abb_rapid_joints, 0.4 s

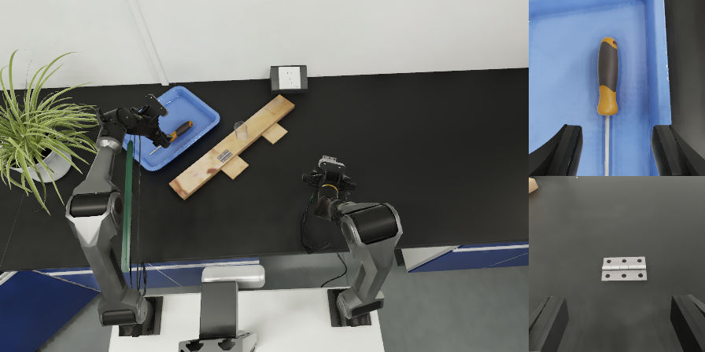R joints 13 108 -36 39 -38 -16, 408 -281 56, 84 -21 -51, -24 -97 -1, 60. L joints 2 126 -109 -19 52 60, 545 262 129, 48 -23 -85, -71 -67 -22, 46. Camera -83 -50 968, 47 -2 -88, -4 -100 0
T_ROB_R: MoveAbsJ [13.5,108.3,-35.6,39.2,-37.8,-16.2], vmax, fine, tool0;
T_ROB_R: g_MoveTo 60.2;
T_ROB_L: MoveAbsJ [2.3,125.9,-108.6,-18.9,52.4,60.0], vmax, fine, tool0;
T_ROB_L: g_MoveTo 46.1;

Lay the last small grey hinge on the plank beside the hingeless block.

T_ROB_R: MoveAbsJ [11.5,112.1,-39.3,36.2,-37.5,-14.6], vmax, fine, tool0;
T_ROB_R: g_MoveTo 66.8;
T_ROB_L: g_MoveTo 46.3;
